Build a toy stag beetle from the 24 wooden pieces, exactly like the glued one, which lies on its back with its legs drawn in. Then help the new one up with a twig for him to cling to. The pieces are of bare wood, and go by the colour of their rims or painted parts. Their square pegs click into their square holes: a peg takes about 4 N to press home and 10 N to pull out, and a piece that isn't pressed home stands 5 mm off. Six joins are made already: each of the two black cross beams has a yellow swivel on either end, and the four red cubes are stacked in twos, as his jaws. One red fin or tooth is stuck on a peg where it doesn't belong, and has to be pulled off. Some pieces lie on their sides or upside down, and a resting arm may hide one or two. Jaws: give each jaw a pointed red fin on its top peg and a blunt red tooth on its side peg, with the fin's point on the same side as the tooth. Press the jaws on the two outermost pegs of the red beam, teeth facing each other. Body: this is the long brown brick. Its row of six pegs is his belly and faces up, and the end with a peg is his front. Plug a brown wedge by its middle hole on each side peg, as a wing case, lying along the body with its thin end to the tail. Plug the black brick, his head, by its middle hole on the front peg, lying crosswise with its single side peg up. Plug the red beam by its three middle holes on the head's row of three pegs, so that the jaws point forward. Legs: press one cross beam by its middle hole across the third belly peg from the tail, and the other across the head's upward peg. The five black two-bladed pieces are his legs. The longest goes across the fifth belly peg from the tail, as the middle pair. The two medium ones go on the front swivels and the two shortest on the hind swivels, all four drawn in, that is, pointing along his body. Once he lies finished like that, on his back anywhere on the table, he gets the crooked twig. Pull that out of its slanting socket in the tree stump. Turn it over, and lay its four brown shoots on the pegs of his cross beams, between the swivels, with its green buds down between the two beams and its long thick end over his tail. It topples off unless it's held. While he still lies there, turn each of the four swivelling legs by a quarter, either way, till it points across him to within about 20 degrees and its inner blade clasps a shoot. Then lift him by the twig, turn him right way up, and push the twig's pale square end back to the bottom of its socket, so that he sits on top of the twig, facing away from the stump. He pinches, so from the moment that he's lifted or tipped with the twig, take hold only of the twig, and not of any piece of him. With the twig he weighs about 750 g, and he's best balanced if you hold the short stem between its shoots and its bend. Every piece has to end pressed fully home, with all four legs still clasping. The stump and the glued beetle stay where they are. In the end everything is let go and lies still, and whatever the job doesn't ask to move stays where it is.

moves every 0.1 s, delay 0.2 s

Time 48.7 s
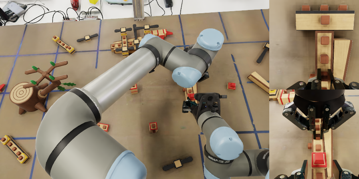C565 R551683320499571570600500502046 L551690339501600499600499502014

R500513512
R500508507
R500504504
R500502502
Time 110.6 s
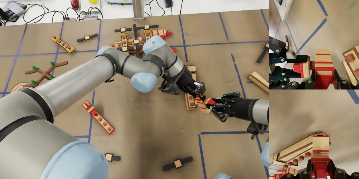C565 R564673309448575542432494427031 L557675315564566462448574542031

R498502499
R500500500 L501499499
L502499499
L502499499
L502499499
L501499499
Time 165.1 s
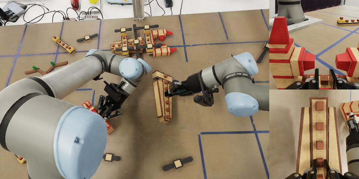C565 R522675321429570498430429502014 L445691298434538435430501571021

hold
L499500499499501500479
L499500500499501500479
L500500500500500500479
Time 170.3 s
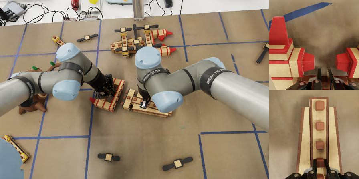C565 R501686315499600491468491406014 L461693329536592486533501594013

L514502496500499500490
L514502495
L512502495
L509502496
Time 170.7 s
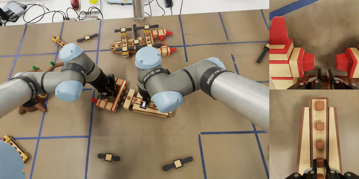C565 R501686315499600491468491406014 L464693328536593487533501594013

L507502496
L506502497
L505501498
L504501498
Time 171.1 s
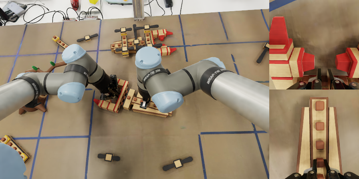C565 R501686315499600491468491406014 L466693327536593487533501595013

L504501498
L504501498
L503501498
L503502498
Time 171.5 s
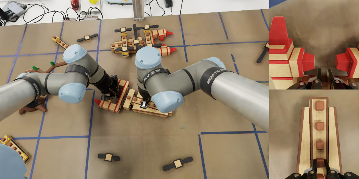C565 R501686315499600491468491406014 L467693327535593487533501595013

L502501498
L502501498
L502501498
L502501498
L502501498
L502501498
L498502500
L494502501499500499490
L494502501
L494502501
L495502501
L497502501
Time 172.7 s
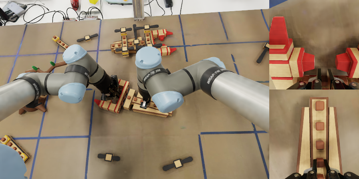C565 R501686315499600491468491406014 L466693327536592487532501595013

L499502500
hold
hold
hold
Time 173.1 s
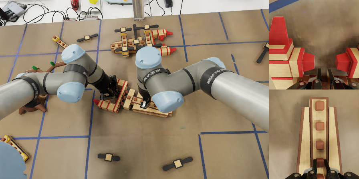C565 R501686315499600491468491406014 L465693327536592486532501595013

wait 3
L502499499
L503499498
L503499498
L504499497
L504499498
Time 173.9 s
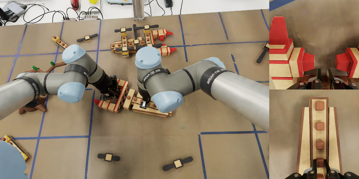C565 R501686315499600491468491406014 L466693327536592486533501595013

L504499498
L503498499
L504498499
L503498499
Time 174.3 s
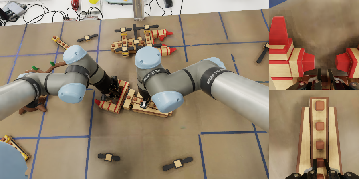C565 R501686315500600491468491406014 L467694327536592486532501595013

L502499499
hold
hold
hold
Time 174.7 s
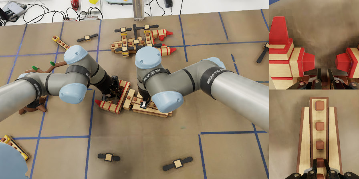C565 R501686315499600491468491406014 L468693326536592486532501595013

L501499500
L502499499
L503499499
L504499499
L505499498
L506500498
L507500498
L508500497
L506500498
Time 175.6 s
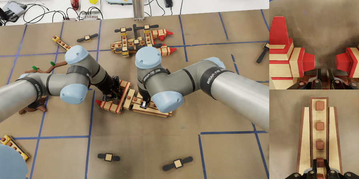C565 R501686315500600491468491406014 L469693326536592487532501595013

L505500498
L503500499
L503500499
L503500499
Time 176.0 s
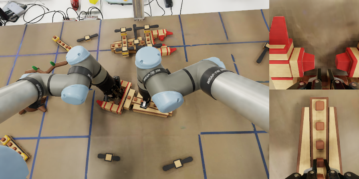C565 R501686315500600491468491406014 L470693326536592487532501595013

L503500499
L503500499
L502500499
R499502500 L502502499
R499504500 L502504499
R499506500501500501490 L502506499
R499508499 L502508499501501500490
R499509499502500500490 L502509499
R499509499 L502509499
R499508499 L502508499
R498507499 L502507498
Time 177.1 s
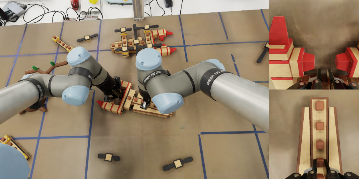C565 R502688315500600492468492406014 L470695326536593488532500595013

R498505500 L502506498
R498503500 L502504498
R498502500 L502503498
L502502498
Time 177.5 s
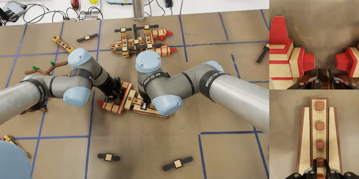C565 R502689315500600493468493406013 L470696326535593488533500595013

L502502498
L502502499
L502502499
L502502499
R499499500501500501514 L501500499500500499514
R500499500501500501509 L500499501500500499508
R500499500501500501509 L500499501500500499508
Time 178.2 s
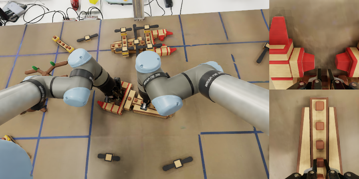C565 R502690315500600492468493406013 L470696326535593488533500595013

R500499500501500501509 L500499500500500499508
R500491500 L497493501
R500482500 L495487501
R509470506500498500500 L493470502499496501500
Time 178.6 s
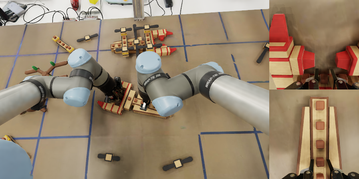C565 R501689315499600493468494406022 L470696326536592488533500594021

R518459511500497500500 L491455503497492502500
R543465524500493500500 L503435498493480504500
R566475534501489500500 L516420493489470507500
R585485543501485501500 L527410486486458509500
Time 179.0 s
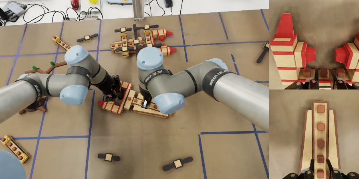C565 R504682317499600493469494405022 L469688326536593488529501596021

R597493548501483501500 L535404481483450511500
R604498549501480501500 L517409471482444512500
R607500550501478501500 L498417462482440512500
R609501550501476501500 L471437456482438512500
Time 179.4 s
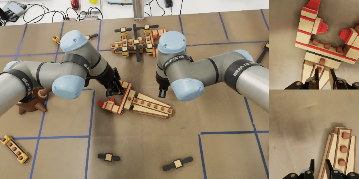C565 R524679328499600494481494402022 L475667323533594489493514599021

R609501551501475501500 L451456453482437512500
R609502552501474501500 L436476453482436512500
R610502552502473501500 L428489455483436511500
R610502552502473501500 L425499458484435511500
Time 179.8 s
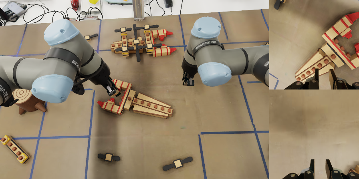C565 R550679340499600495501495400022 L468652313529595490444525579021

R610502552502472501500 L424505460485435511500
R610502552501472500500 L424509462485435511500
R610503552501472500500 L424511463486435511500
R610503552501472500500 L425512464487434510500
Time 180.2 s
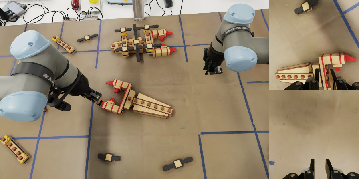C565 R576679353499600497524497403022 L450652303525597492410526535021

R610503551501472500500 L425512464487434510500
R610503551501472500500 L426512464488434510500
R609503551501473500500 L426512464489434509500
R609503551501474500500 L426512464490434509500
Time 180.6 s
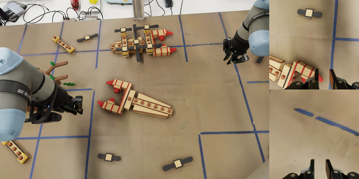C565 R602680366500600498546498411022 L432654294520598494404518480021

R609503552501475501500 L426512464491434509500
R609503551501477501500 L425513463491433509500
R608503551501479501500 L424513463492433508500
R599503546501482500500 L422513462493433508500
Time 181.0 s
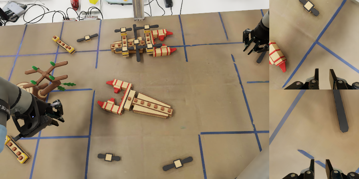C565 R628680379500600499564499423022 L414657286515599496428508431021

R590503542501485500500 L421513462494433508500
R573503534500488500500 L419514461494433508500
R559502527500491500500 L417514460495433507500
R540502518500494500500 L413516459496433507500
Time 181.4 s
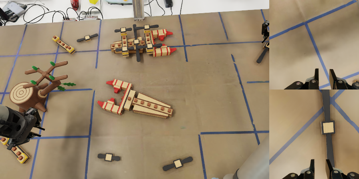C565 R651680390500600500575500434022 L396660277511599498476500403021

R525502511500496500500 L409518459497433507500
R513502505 L406524462498435506500
R506502502 L404529465498437506500
R503502501 L419536480499445505500
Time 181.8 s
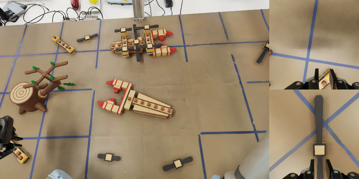C565 R660680395500600501578500437022 L374664268506600499531497405021

R501502500 L434543495499452504500
L458541507500463503500
L476537516500472502500
L488526514500482501500
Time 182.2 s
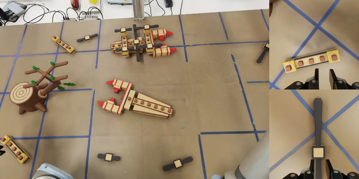C565 R661681395500600500578500438022 L356673264502600500570499428021

L495517511500489501500
L498510506500495500500
L500505503
L500503501
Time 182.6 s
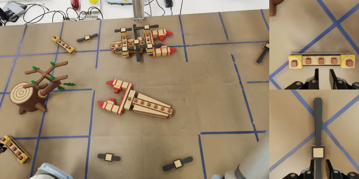C565 R661681395500600500578500438022 L353678267500600501579500439021

hold
hold
hold
hold
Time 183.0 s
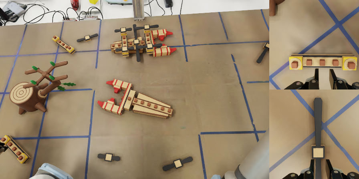C565 R661681395500600500578500438022 L353679268500600501580500440021

hold
hold
R500504501500500500524 L500506499
R500510501500500500524 L500511499
R500522501500500500524 L500523499
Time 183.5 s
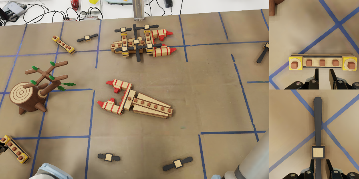C565 R661681395500600500578500438022 L353679268501600500580500440021

R500534501500500500524 L500533500
R500539500499500500511 L500537500
R499540500 L500537500
R499534500 L500532500
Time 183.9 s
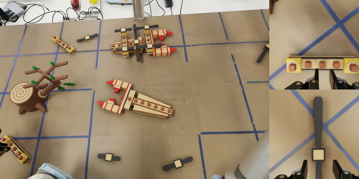C565 R661686395500600500578500438046 L353685268501600500580500440021

R499528500 L500526500
R499520500 L500517500
R499513500 L500510500
R500508500 L500505500
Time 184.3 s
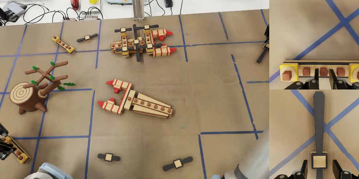C565 R661693395500600500578500438046 L353693268501600500580500440021

R500505499 L500503500
R500503499
hold
hold
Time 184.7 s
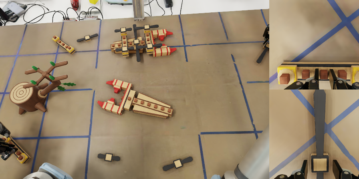C565 R661695395500600500578500438046 L353694268501600500580500440021

hold
hold
R500499500500500500460 L500499500500500500478
R500499500500501500460 L500499500500500500478
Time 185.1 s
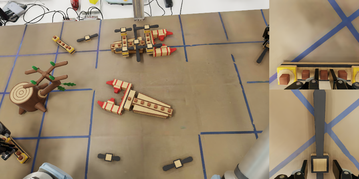C565 R661696395500600500578500438046 L353694268501600500580500440021

R500499500500500500460 L500499500500500500478
hold
R500499500501500500468 L499499500500500501486
R500499501501500500471 L499499500500500501486
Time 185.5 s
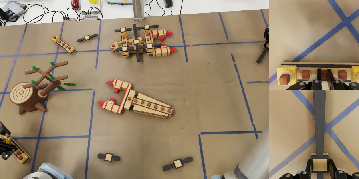C565 R661696395500600499578500438030 L353694267501600500580500440013

R500499501501500500471 L499500500500500500486
R500499501500500500471
hold
hold
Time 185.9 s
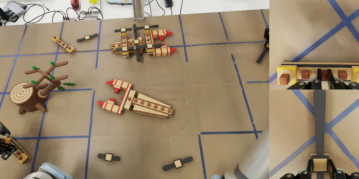C565 R661696395500600500578500438030 L353694267500600500580500440013

L500492500
L500484500
L509472504500502500490
L517462507500503500490
R500502499 L541466518500509500490
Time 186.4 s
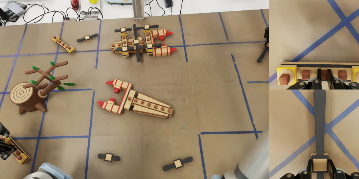C565 R661695395500600500578500438030 L353692267501600500580500440013

R499502499 L562473527500513500490
L581482534500518500490
L593488539500522500490
L599491541500526500490
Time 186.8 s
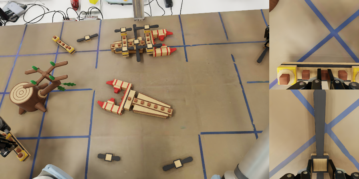C565 R661695395500600500578500438030 L363684272501600500575500434013

L603492542500529500490
L604493542500531500490
L605494542500532500490
L606494542500534500490
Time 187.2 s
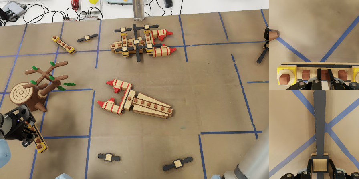C565 R661696395500600499578500438030 L387682283501600500558500419013

L606494542500534500490
L606494543500535500490
L606494543500535500490
L606494543500535500490
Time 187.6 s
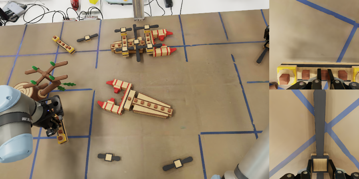C565 R661696395500600499578500438030 L412680293501600500534499406013

L606495543501534500490
L607495543500533500490
L607495543500532500490
L605495542500530500490
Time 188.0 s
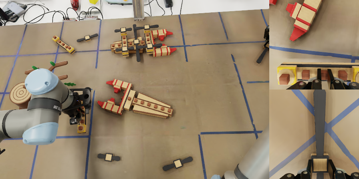C565 R661696395500600500578500438030 L436679304501600500505500400013

L604495541500528500490
L594496537500524500490
L585496533500520500490
L569497527500515500490
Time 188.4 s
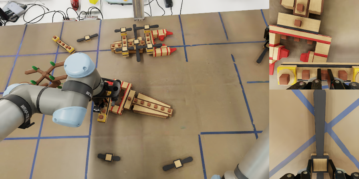C565 R661695395500600500578500438030 L461678315501600500481500402013

L556498522500511500490
L538499514500507500490
L524500509500504500490
L513500504
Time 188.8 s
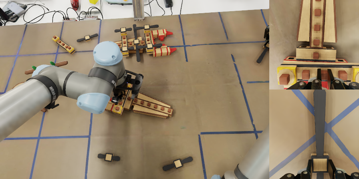C565 R661695395500600500578500438030 L477677321501600500469500405013

L507500502
L504500500
L502500500
hold
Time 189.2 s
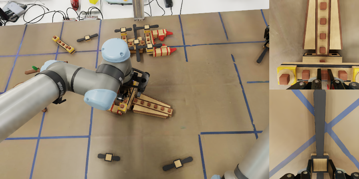C565 R661695395500600500578500438030 L480677323501600500467500405013

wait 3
L499504500
L499508500
L499512500
L499515499
L499512499
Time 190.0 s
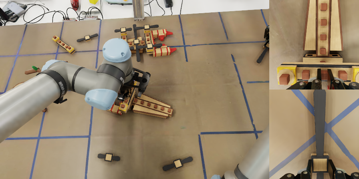C565 R661695395500600500578500438030 L481678323501600500467500405013

L499513499
L499513500
L499511500
L499509500
